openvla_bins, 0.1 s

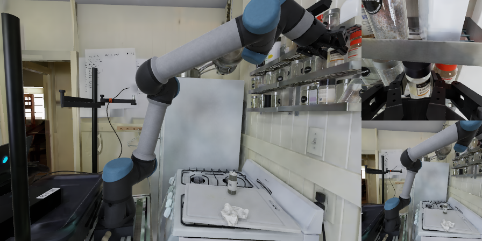R 523 -232 506, 89 41 22, 21 6 -98, 38. Camera 461, 4 -100 -7

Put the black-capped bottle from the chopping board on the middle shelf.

128 129 128 128 128 129 77
